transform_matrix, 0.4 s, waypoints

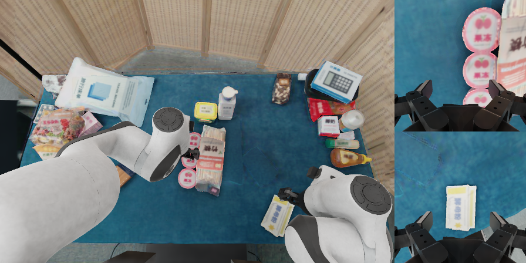R 301 -317 137, 0 0 -100, -41 -91 0, 85. L 447 72 88, 0 1 -100, -9 -100 -1, 84. Camera 243 -10 879, 36 3 -93, 7 -100 0
right matrix: 0.912 -0.410 -0.005 0.301 -0.410 -0.912 -0.002 -0.317 -0.003 0.004 -1.000 0.137; gripper: 0.085
left matrix: 0.996 -0.090 0.001 0.447 -0.090 -0.996 0.006 0.072 0.001 -0.006 -1.000 0.088; gripper: 0.084

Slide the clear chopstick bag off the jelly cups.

right matrix: 0.912 -0.410 -0.004 0.301 -0.410 -0.912 -0.002 -0.316 -0.003 0.004 -1.000 0.137
left matrix: 0.996 -0.090 -0.001 0.452 -0.090 -0.996 -0.006 0.067 0.000 0.006 -1.000 0.083; gripper: 0.085
